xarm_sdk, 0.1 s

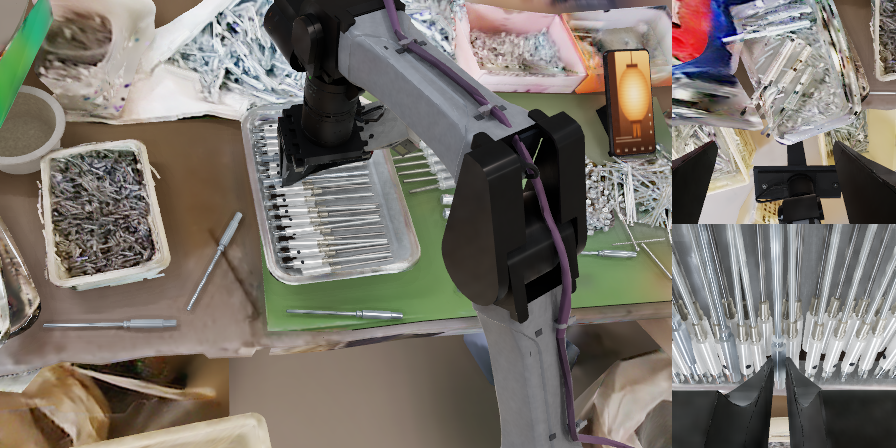R 407 -94 43, -2 -8 -100, -99 -13 3, 9. L 278 354 296, 46 -1 -89, -1 -100 0, 87. Camera -3 10 703, 45 -20 -87, -9 -98 18
right.set_servo_cartesian([406.8, -93.7, 43.4, 178.5, -4.2, -82.3])
right.set_gripper_position(84)
left.set_servo_cartesian([277.8, 354.1, 295.7, 180.0, -27.1, -0.8])
left.set_gripper_position(850)

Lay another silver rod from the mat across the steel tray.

right.set_servo_cartesian([415.8, -101.1, 43.5, 179.9, -5.2, -84.7])
right.set_gripper_position(0)
left.set_servo_cartesian([277.9, 354.1, 295.9, 180.0, -27.2, -0.8])
